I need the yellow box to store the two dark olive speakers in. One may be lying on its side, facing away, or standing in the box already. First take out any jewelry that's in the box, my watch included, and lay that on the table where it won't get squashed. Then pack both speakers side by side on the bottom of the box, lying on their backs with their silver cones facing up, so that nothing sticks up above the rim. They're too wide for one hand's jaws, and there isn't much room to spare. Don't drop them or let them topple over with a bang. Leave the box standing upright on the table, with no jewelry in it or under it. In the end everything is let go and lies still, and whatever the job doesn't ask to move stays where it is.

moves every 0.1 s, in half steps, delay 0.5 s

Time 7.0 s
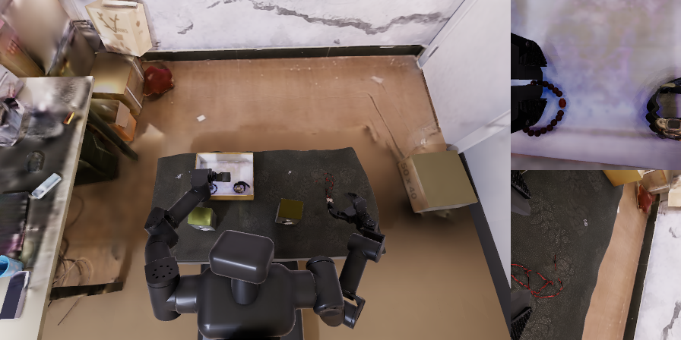C570 R602818335465558574590499544083e580773215 L443857362499599513503513401006e415759281

L501384510
L501384510
L499428510
L499472510
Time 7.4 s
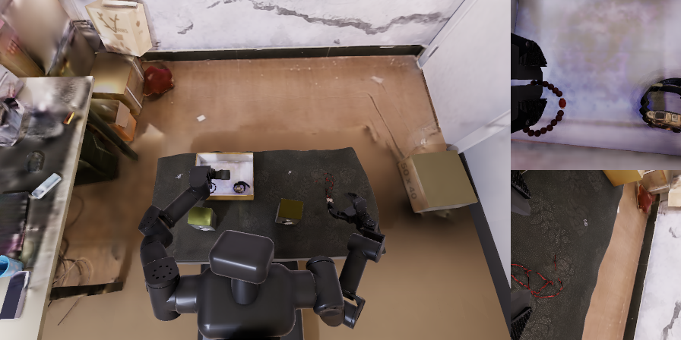C570 R602818335465558574590499544083e580773215 L443842361499599512503512401006e410756281

hold
hold
hold
L470498498
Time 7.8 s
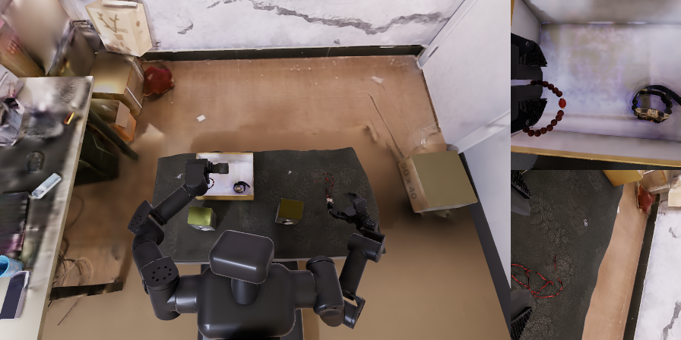C570 R602818335465558574590499544083e580773215 L443823362499599513503513401006e404751282

L439500495
L423502494
L427502494
L427502494
L427502494
L425504494
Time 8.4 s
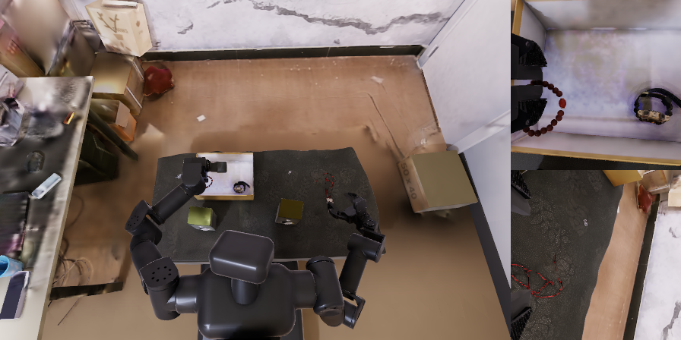C570 R602818335465558574590499544083e580773215 L439822362499599513503513401006e402750281

L425506494
L425506494
L429516491
L431526491
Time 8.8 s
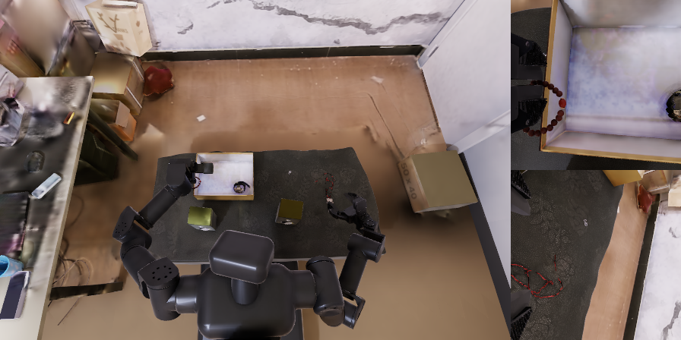C570 R602818335465558574590499544083e580773215 L425823361499599513503513401006e394748276

L441528491
L447538490
L451548490
L453550488
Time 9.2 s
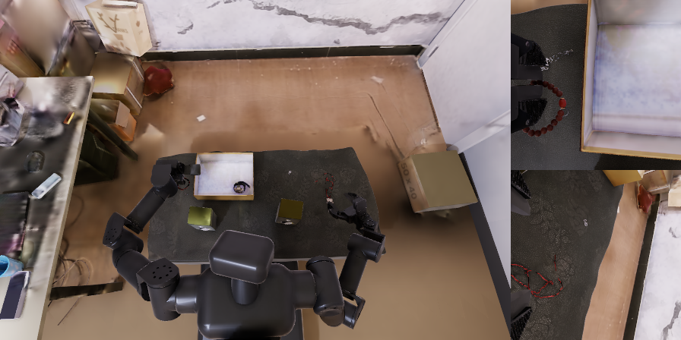C570 R602818335465558574590499544083e580773215 L410824360499599513503513401006e388745271

L459554489
L465562491
L475562490
L481556491
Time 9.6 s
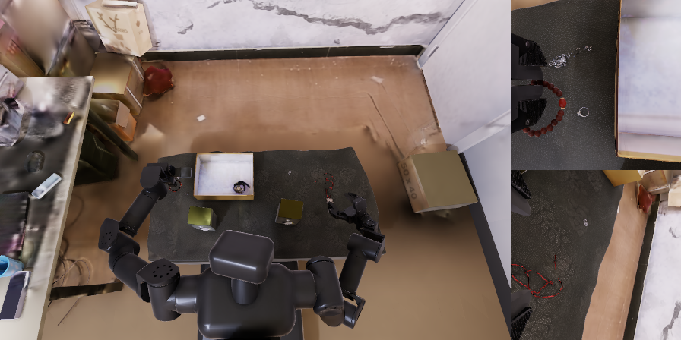C570 R602818335465558574590499544083e580773215 L398832358499599514503514401006e386745268

L486548495
L488542495
L492534497
L496518498
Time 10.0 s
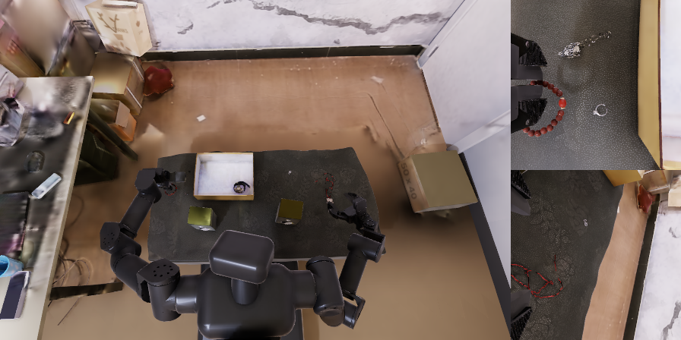C570 R602818335465558574590499544083e580773215 L390843356499599513503513401006e387747268

L500514502
L500516504
L502516502
L502512504
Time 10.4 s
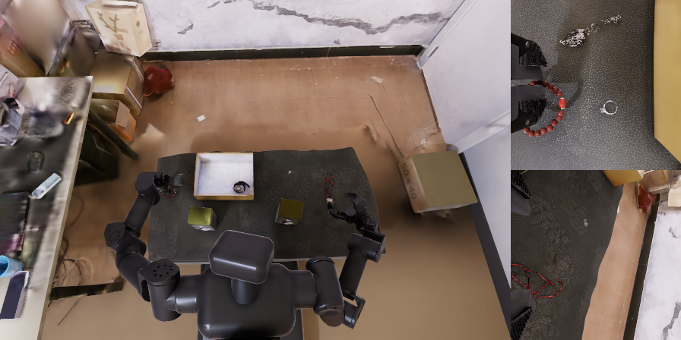C570 R602818335465558574590499544083e580773215 L387850355499599513503513401006e390749269

L502510504
L502510504
L500510502
L502510504
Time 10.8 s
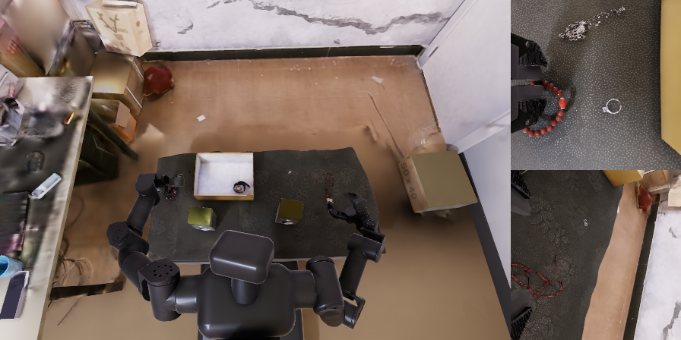C570 R602818335465558574590499544083e580773215 L386854355499599513503513401006e392751271

L502506504502500500520
L504502504502500500520
L502500502500502500517
L500500500500500500508
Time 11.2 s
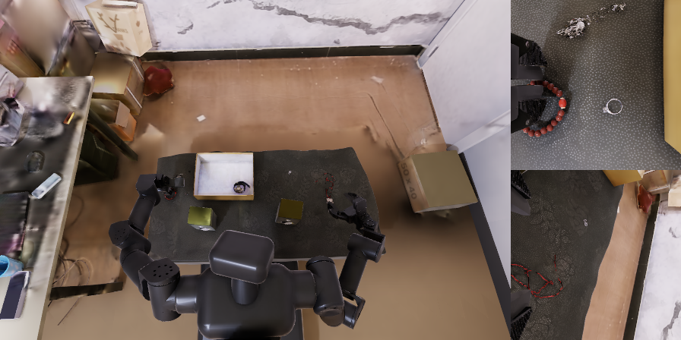C570 R602818335465558574590499544083e580773215 L386857355499599513503513401006e394751272

hold
hold
hold
hold
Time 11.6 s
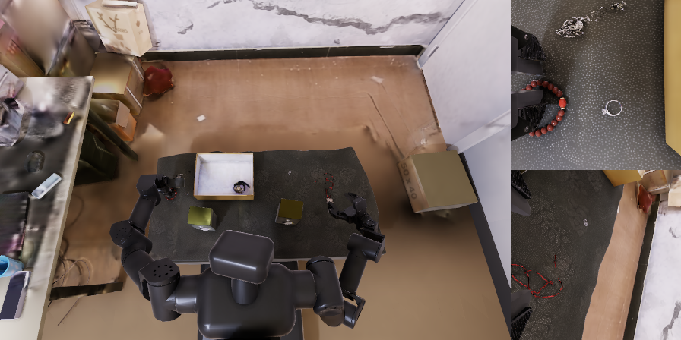C570 R602818335465558574590499544083e580773215 L386857355499599513503513401022e394752272

hold
hold
hold
hold
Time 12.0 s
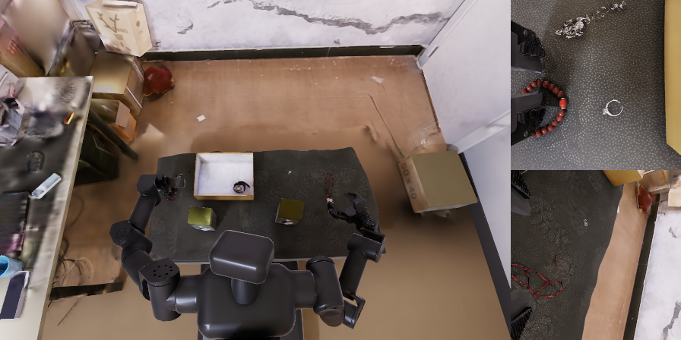C570 R602818335465558574590499544083e580773215 L386857356499599514503514401025e394751272

L504468500
L506438500
L514414505502496496500
L526410502502492494500
L542406503501488492540
L550404502499486490540
L566416503499484486540
L577430504499482484532
L580458502499482484521
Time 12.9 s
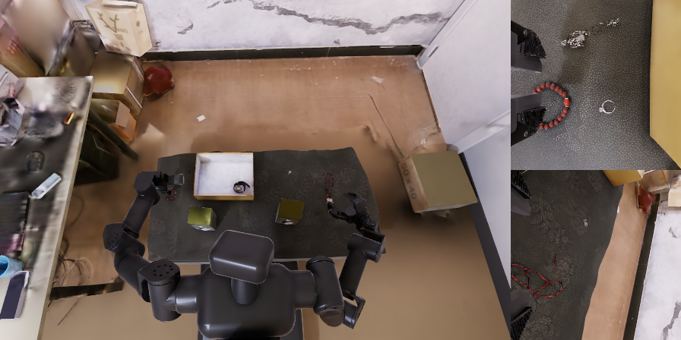C570 R602818335465558574590499544083e580773215 L389845355501599513506513401025e388749268

L580476502499484484512
L576486498497484484505
L576490500495484484500
L578494500495484484500
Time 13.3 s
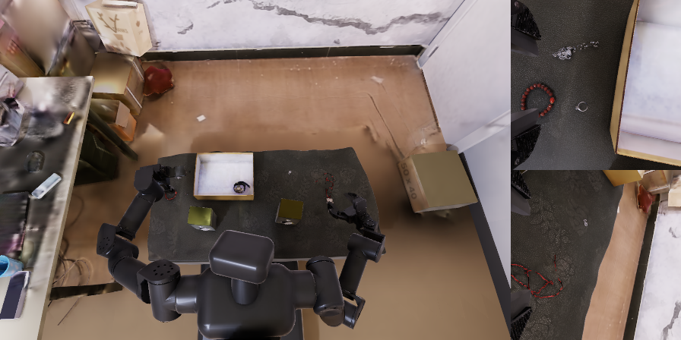C570 R602818335465558574590499544083e580773215 L402826355508599512520510403070e385747265

L580496502497484482500
L552496504499490488500
L552502500497490490500
L562504501495484490500
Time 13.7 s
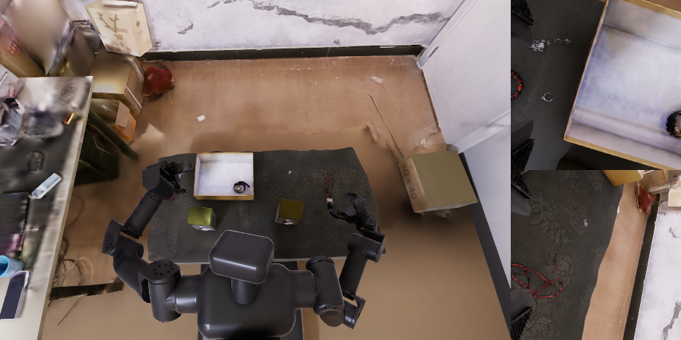C570 R602818335465558574590499544083e580773215 L417822355517598512533505406083e389750267

L580506500495484486500
L552504502497490492500
L550508500496488494500
L560514499493484492500
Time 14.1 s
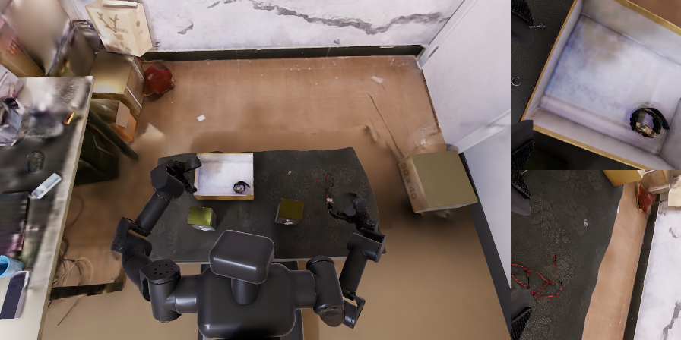C570 R602818335465558574590499544083e580773215 L428822355525596511541500409083e394753269

L578514500493484490500
L548510502496490494500
L546512502496488496500
L554518502494484496500
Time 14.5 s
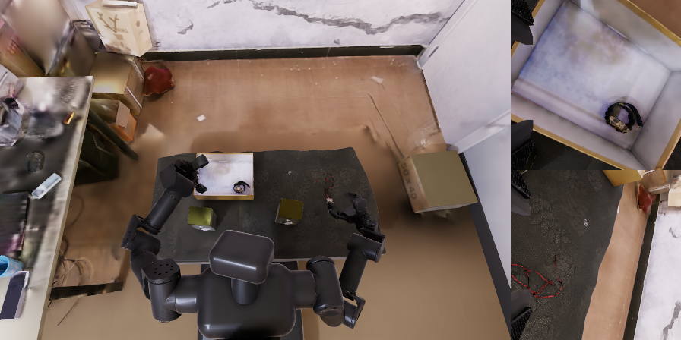C570 R602818335465558574590499544083e580773215 L440823355530595511550494413083e401757272

L576520498491484493500
L546512502494488496500
L544516505494486498500
L553526506492482499500
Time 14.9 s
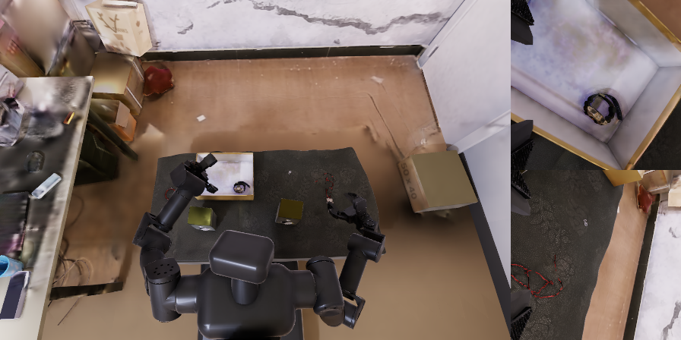C570 R602818335465558574590499544083e580773215 L451826355533594510557488419083e409761275

L562526499492486497500
L548526502492486501500
L536528503492484503500
L534526501492486503500
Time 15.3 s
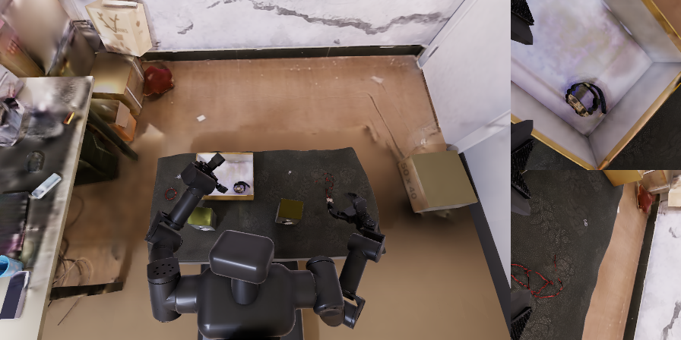C570 R602818335465558574590499544083e580773215 L462830354535593509565482426083e419764277

L520516502494492502500
L516514505496494502500
L513514507496492504500
L514514503496494502500
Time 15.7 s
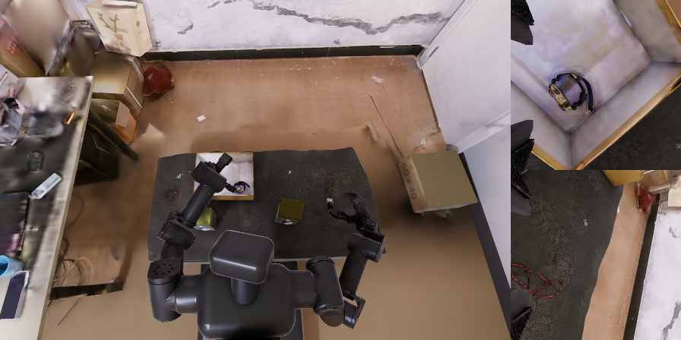C570 R602818335465558574590499544083e580773215 L473837354534594507573478436083e432765280

L510510505498496502500
L506510506498496502500
L508508503
L506506504498496502500
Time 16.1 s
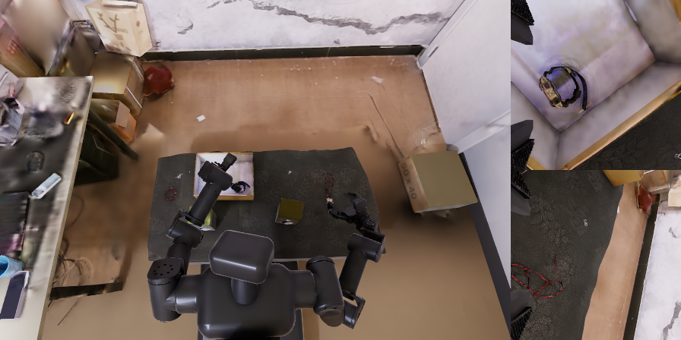C570 R602818335465558574590499544083e580773215 L477841354532595505577477441083e439764282

L506506504
L508504503498496502500
L504502504
hold
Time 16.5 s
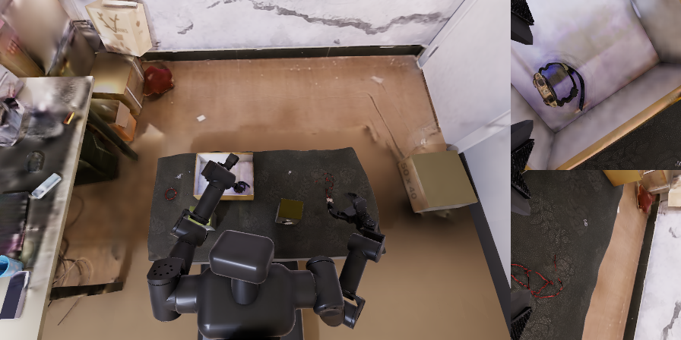C570 R602818335465558574590499544083e580773215 L479843354531595504579477444083e443763283

hold
hold
L506518504
L510534503500500504500
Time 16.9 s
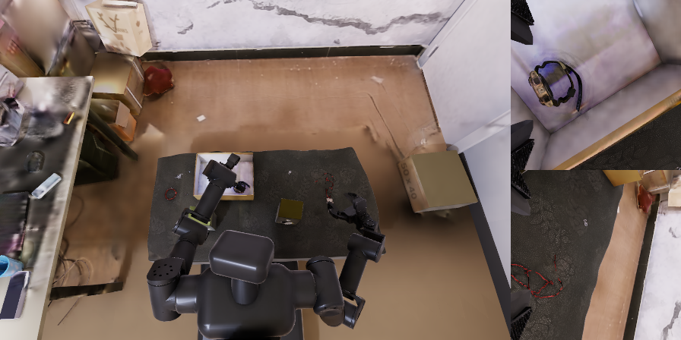C570 R602818335465558574590499544083e580773215 L480844355529595504581477446083e444762284

L508528499
L508520503
L508522503500500502500
L506520502
L504514504500502502500
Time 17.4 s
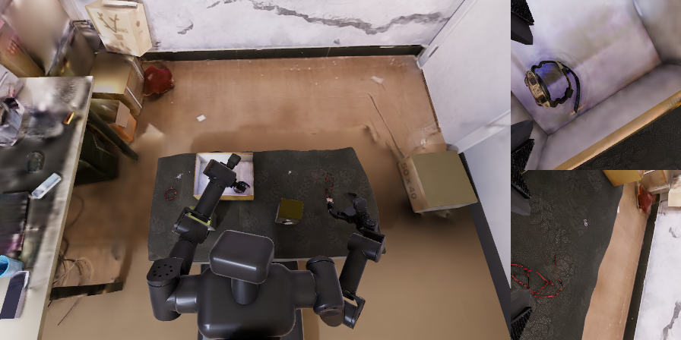C570 R602818335465558574590499544083e580773215 L481847355529596504581478446083e444761285

L502508504
L500506504
L502508502
L502510502
